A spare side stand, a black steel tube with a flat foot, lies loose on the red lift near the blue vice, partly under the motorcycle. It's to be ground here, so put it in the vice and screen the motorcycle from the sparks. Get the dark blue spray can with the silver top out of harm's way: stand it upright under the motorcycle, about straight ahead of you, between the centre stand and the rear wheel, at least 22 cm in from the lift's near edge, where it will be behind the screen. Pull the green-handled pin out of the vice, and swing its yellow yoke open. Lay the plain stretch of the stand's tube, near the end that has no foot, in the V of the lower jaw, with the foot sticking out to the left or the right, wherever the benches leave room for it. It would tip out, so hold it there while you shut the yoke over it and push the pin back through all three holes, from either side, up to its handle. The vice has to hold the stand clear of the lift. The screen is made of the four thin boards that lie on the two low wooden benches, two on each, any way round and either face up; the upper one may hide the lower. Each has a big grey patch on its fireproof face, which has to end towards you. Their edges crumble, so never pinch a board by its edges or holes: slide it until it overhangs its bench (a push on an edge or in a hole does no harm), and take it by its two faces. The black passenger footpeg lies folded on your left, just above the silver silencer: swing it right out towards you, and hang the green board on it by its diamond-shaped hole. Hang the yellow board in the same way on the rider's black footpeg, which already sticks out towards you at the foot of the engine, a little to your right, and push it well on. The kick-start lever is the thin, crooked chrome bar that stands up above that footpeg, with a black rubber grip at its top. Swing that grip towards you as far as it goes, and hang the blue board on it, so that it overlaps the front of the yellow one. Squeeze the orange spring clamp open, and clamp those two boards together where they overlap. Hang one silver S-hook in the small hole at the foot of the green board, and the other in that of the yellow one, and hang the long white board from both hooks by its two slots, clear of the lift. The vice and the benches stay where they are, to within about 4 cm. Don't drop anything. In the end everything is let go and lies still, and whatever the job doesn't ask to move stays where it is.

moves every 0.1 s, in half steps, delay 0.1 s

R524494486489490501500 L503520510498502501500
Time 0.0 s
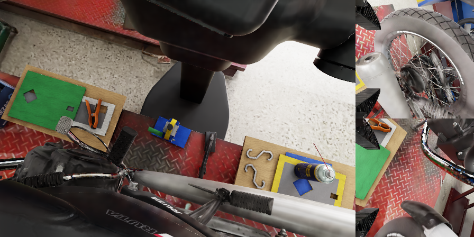C580 R360641282511581442402500482105e421616360 L621610200443560444430501572105e624608304

R550490474479482501500 L506540522498506501500
R585482455461468501495 L510578540496508502494e472512558
R609474441448458503495e568526512 L513602551494510501494e465510570
R616468446445454500491e560516518 L511612574492498502489
R615472462451452499493 L502602583487488504491
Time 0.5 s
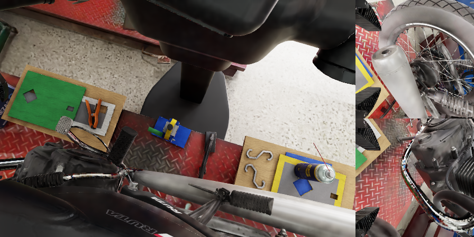C580 R383634269531556423412486454100e432622360 L624628211441556443434506575100e614609319

R608462484452450497488 L487576597479468503487
R602446500452446497490e505504497 L478554606475450503490e376424686
R592428511456450492485e486490509 L472552609476446505487e450294706
R591424518464450489488 L473574624484446508491e519234655
R588418484471470481489 L477614613497460517493e521340572
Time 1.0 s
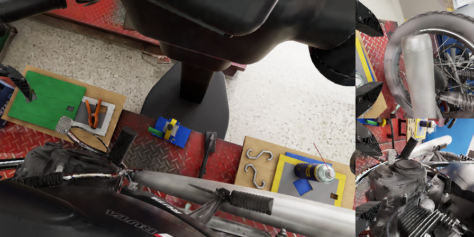C580 R407621269565524428436468430084e436624360 L620640228462540417415519548085e595602346

R585414446478488473494e499496507 L481642598508474525500e511454514
R584416422485500469500e501488520 L483636557511492523500
R580430413496506469500 L490606516507500519500
R574434414497510470500 L495576504504500513500e535532466
R568436419496510473500 L497552504503500510500e539512470
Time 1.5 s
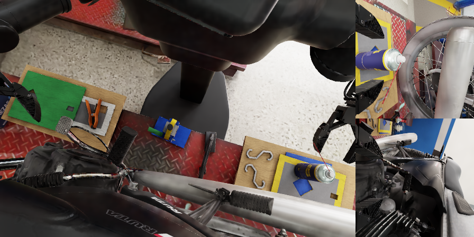C580 R428598250569494427429475434076e437624360 L617669243468537413406502535080e599591350

R549452441497508479500e500504496 L496528506
R537466462498504486500e493496503 L497512504
R519488484 Le521488492
R510496497 Le521488492
L497504504
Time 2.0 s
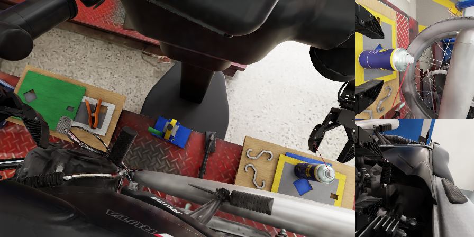C580 R435591241564485425423483438076e438625359 L617672243466537413407500536080e605592347

L502504504
hold
hold
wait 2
L492510479
L485520460
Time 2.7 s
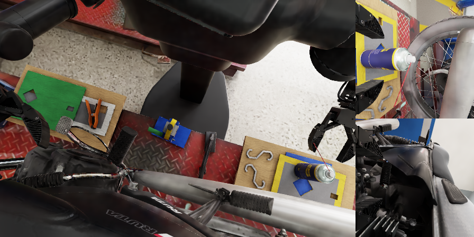C580 R435591241564486425423483438076e438625359 L617673243467537413407500536080e606592346

L478526444e528518466
L475526439e533518462
L475524448
L480520459
L490512478500500500460
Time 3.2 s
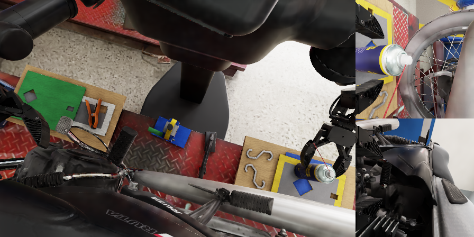C580 R435591241564486425423483438076e438625359 L612679230467537413407500536080e611596339

L495504494500500500460
L501504502502500499460
L501502502502500499473
L501502502502500499474
L501502502500500500474
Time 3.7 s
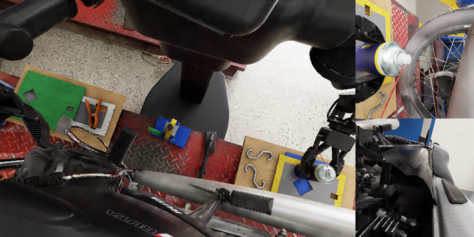C580 R435591241564486425423483438076e438625359 L611680228466537413407500536056e611598338

L501502502500500500474
hold
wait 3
L498480501
L496458500502500499490
L454462493516496497490
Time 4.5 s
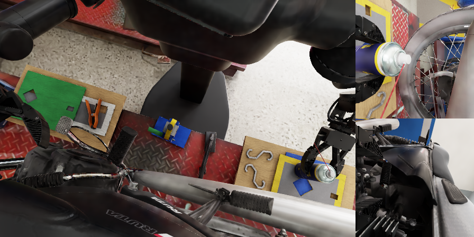C580 R435591241564486425423483438076e438625359 L611677228467538414407499536056e612594339

L413480486530494497490
L372486484538496500490
L365490483539494499490
L357490484538496500490
L358490482537496498490
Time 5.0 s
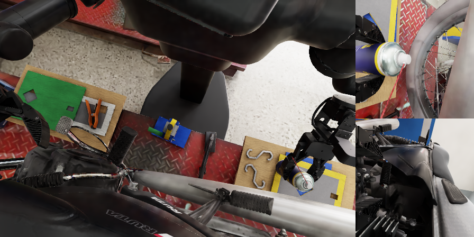C580 R435591241564486425423483438076e438625359 L589677226476564427403493525056e617585338

L361492483526498494490
L358492482516500492490
L359504492506500488490
L357504493495504485490e434618454
L357516511484506481490e423598475
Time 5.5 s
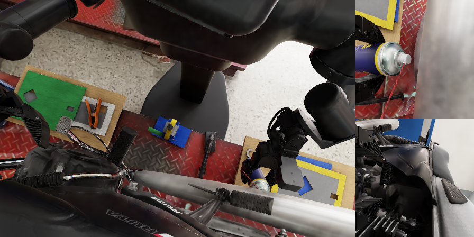C580 R435591241564486425423483438076e438625359 L559680224489579440402501519056e616605324

L357518516474508479490
L357530531471510476490
L360532532467510474490
L361540520469514482490
L364544503471516490490
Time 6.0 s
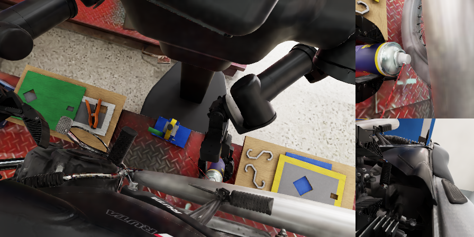C580 R435591241564486425423483438076e438625359 L524687229502560420407531521056e596625316

L387550468475516508490
L400556444480518523490
L429556417483518535490
L438554408490520545490
L463544414493516537490
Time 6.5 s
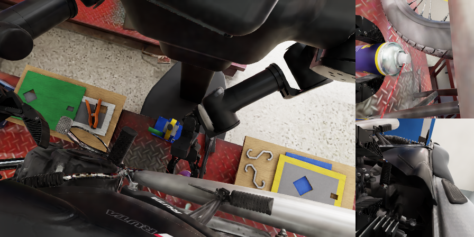C580 R435591241564486425423483438076e438625359 L501700217479545413406516531056e584633306

L475536425494512529490
L481526456495506518490
L495522476496502506490e484506463
L494518492e494504469
L496512495
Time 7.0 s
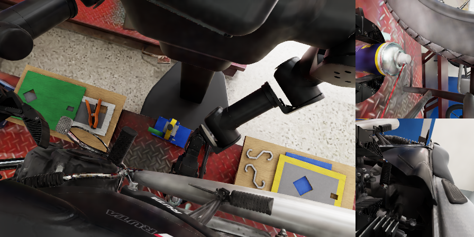C580 R435591241564486425423483438076e438625359 L496709206465538414407500538056e579636295

L496504497
hold
hold
hold
R511498486 L500502500502500499526
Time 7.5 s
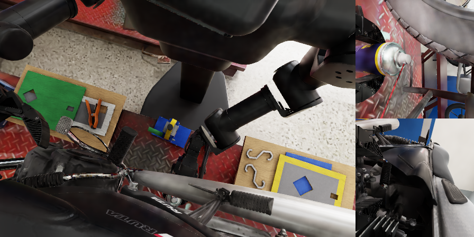C580 R435591241564486425423483438076e438625359 L496709205465537414407500538056e579636293

R524496471 L501502502502500499526
R537492462 L509490523500500500523
R542490458e476502483 L518480542498500501511
R537492489499494503500e479492503 L527474569e556484529
R530496526499488503500 L533466582503500501500e566478535
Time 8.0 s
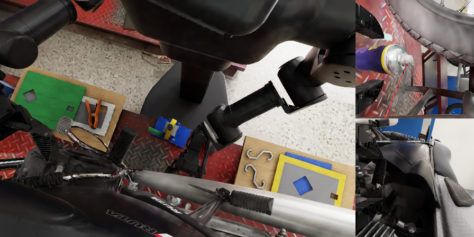C580 R442590234565486425424482437076e436625357 L499707212466537414407501537080e585634296

R521500552501486502500 L550488571525496488492
R516502561503486501500 L568512558546490476492
R526502568503484501500 L573504560553488472477
R528502564501484502500 L570502577557486471480
R531504560501484502500e510472544 L565504584553488472478e503490539
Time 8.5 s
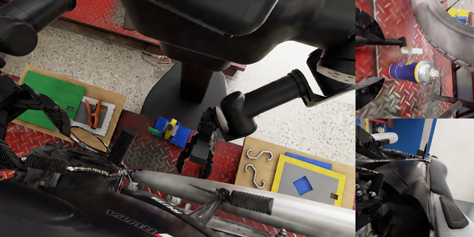C580 R447590247573487433432482429077e436621364 L515710229482569430405507531067e598629302

R535506559501484502500e508468545 L560506580548488475487e483498544
R541506558504482503500 L548508559535490481492
R546502554504482503500 L533504533523494487500
R548498544502482504500 L517500512510496493500
R548498535501482502500 L504498500
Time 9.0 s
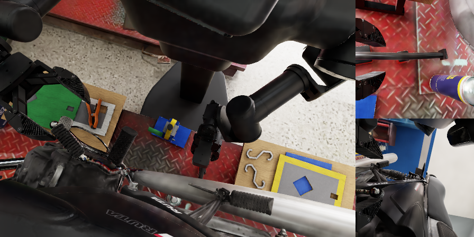C580 R457590261583490445444482419077e438615372 L527712245501590457405514528050e596629308

R535498523500486500500
R526498512500492500500
R517498507500494500500e488488508
R514500506e486486509
R514500506502496499500
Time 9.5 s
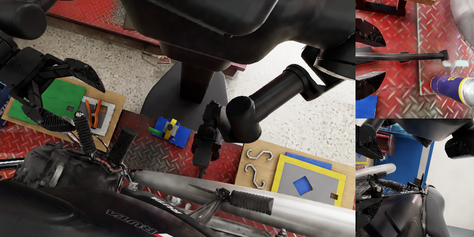C580 R464590265587491452451482415077e438613374 L527712245501590457405515528050e596629308

R514500506502496499500
R509500505
R505500502
hold
hold
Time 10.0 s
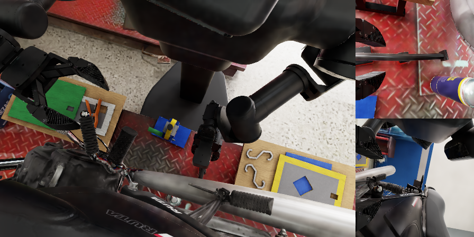C580 R466589266588491454453483414077e437612375 L527712245501590457405515527050e596629307

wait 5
R476502496 L506518488500504500500
R452504492 L513538476500510500500
R452546497502506504500 L513544472500506500500
R470584508505508506500 L507540477
R498612519509512505493 L499522489500500500460
R514624524510514506493 L499508498501502497460
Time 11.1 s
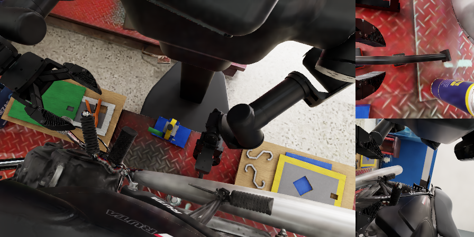C580 R459601267587496452452482414076e438612375 L529720241499590457406514531046e597629303

R520628528512512507490 L496502500500500500460
R520630528515510513493e526470532 L498502501500500500476
R518624524521506530487e490456536 L500502500500500500482
R517622527528500544489 L500502500500500500482
R510610517526494550484 L500502500500500500482
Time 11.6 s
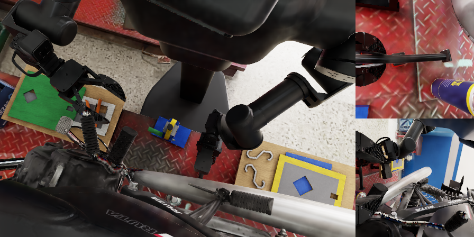C580 R464634273582520446449483416061e448608382 L528720240499590457406514531018e596630303

R506608508526492550489 L501502502
R504616500516494534491e464502490 L501502502
R510622497509496518495e473520480 L501502502
R509638500506496508500 L499502503
R508634494 L499502503
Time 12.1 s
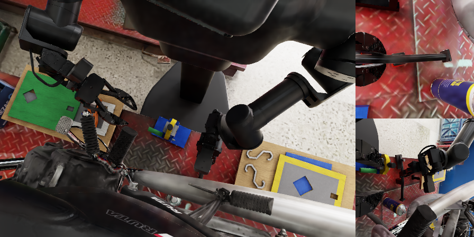C580 R465665275572554456459482411046e442607381 L528720240499590457406514531018e596630303

R504636494503498501500 L501502502
R504636494 L501502502
R505624493501500502500 L501500502
R504616494 L501500502
R504582494501500502500 L501502502
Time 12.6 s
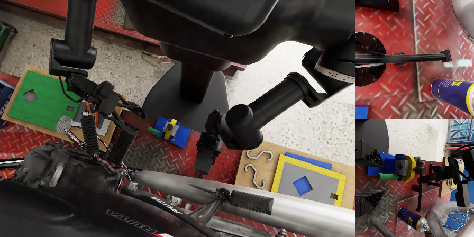C580 R467701274572556458461482410046e440619369 L528720240499590457406514531018e596630303

R502558495 L498502501
R501526493 L498502501
R500510496 L501502502
R500500496 L501502502
L499502503
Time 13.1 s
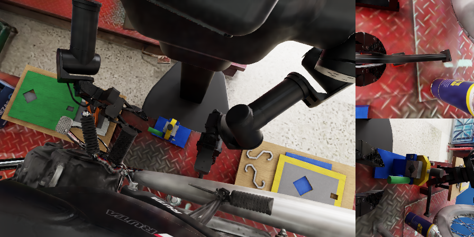C580 R467708274571557458462482409046e440623363 L528720240499590457406514531018e596630303

L498502501
L501502502
L501502502
L498500501
L499502503
L501502502
R517500490500504500500 L501502502
R536500483500506500500 L498502501
R547496482 L498500501
R543496484 L501502502
R523498489499500498460e496500500 L501502502
R509498496499500498460e487496502 L499502503
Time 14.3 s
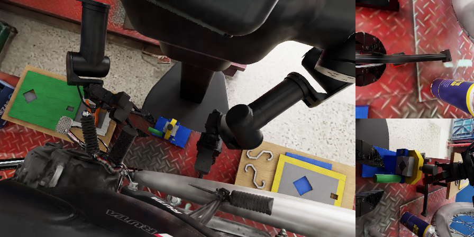C580 R475708270570556456459482411041e445624363 L528720240499590457406514531018e596630303

R497500504501500502465 L499502503
R499500503501500502484 L500502500
R499500503500500500484 L501502502
R498500501500500500484 L501502502
L499502503
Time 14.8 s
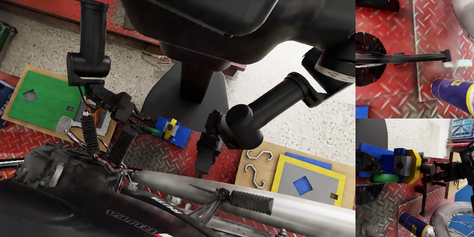C580 R476708269570556456458482411018e443624364 L528720240499590457406514531018e596630303

L499502503
L500500500
L500500500
R484500508 L501502502
R469500515 L499502503
R453502523 L499502503
R448502525 L500502500
R444502527 L501500502
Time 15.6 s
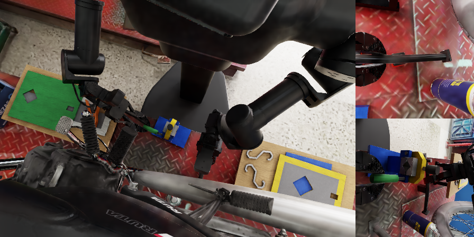C580 R468708273570556456459482411018e440622365 L528720240499590457406514531018e596630303

R446502526 L501502502
R463474520 L499502503
R479446512 L499502503
R505422502 L501502502
R522418496 L500500500
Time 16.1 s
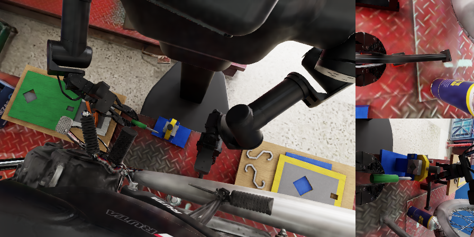C580 R460701276570556456458482411018e436618368 L528720240499590457406514531018e596630303

R557440484
R582466476 L499502503
R586480485 L501502502
R578482496 L501502502
R554480525 L498502501
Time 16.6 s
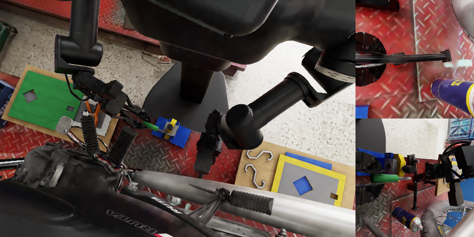C580 R475690273569557456459482411018e443614375 L528720240499590457406514531018e596630303

R540472545 L499502503
R530482563e503452543 L501502502
R532490567e499450540 L501500502
R534504570 L498500501
R534512570 L499502503
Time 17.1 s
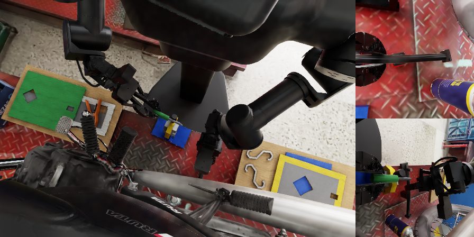C580 R483686283569556455458480411018e446606383 L528720240499590457406514531018e596630303

R529524566 L501502502
R528532564 L501502502
R527542556 L501502502
R524548550e493500499 L498500501
R518546538e488508494 L498500501
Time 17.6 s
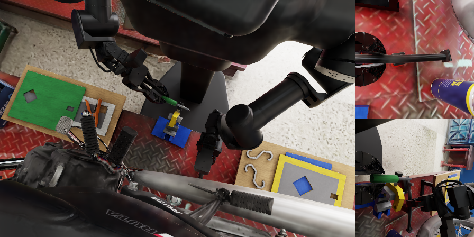C580 R490693297570556455458481411018e449601386 L528720240499590457406514531018e596630303

R512540530 L501502502
R507522514 L501502502
R503508505
hold
hold
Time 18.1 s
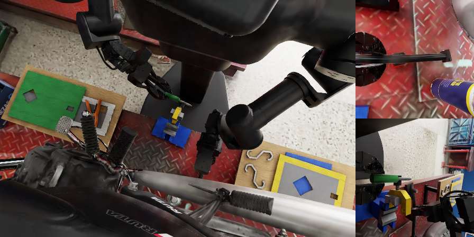C580 R492699302570556456458482411018e447602386 L528720240499590457406514531018e597629303

hold
R490494507 L501478502
R476488514 L502454504502504499490
R460492519 L520450519498526501490
R457496521 L537458531495546504490
R451502523 L555472554497558499490
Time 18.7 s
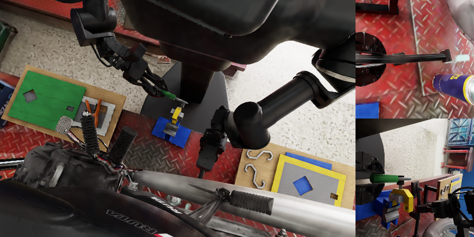C580 R487697304570556456459481411018e444601386 L532714244494591458410513543018e604625301

R452502525 L544470559500560500490
R463520516 L514456549499558503490e573432454
R477536507 L490444540497558504490e550446452
R488544494 L449430529498556505490
R494548492 L429426519498554505490
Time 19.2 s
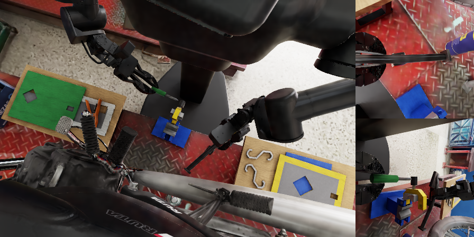C580 R478702308570556456458482411018e439602384 L538707258474591468444513582018e624610289

R515536484 L410422503495552509490
R533522477 L412428498495552507490
R551506473 L427450495494556505490
R555498471 L437466488494558505490
R551494473 L466494485495560503490
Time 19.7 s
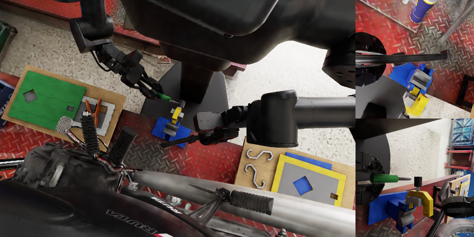C580 R486709303570557456459482411018e443608380 L521694262459590487495512599018e620610270

R544496477 L479510484495560503490
R524496486 L490522483496558500490
R510496493 L490524483496556500490
L488516484496544500490
L491510486496532500490
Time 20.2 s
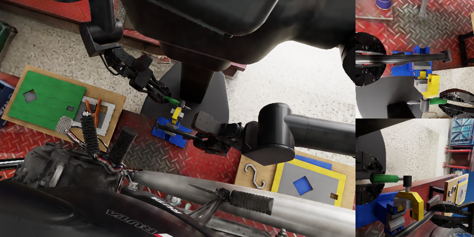C580 R491708301570556456459482411018e447609380 L519700260459591507542512590018e618604254

L488500493497516504490e496500495
L487494495497504504490e500504504
L488492497
L488490499
L484488499
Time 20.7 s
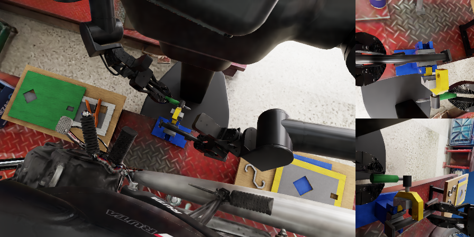C580 R491708301570556456459482411018e447609381 L519701259460591509548513587018e617603252

L486488498
L486488498
L486490498
L486490498
L486490498
L485490496
L487490495
L488490497
R500482500 L489498496
R500464500 L488508494
R498458496 L488514494
R497460493 L488512499
R497476495 L488502499
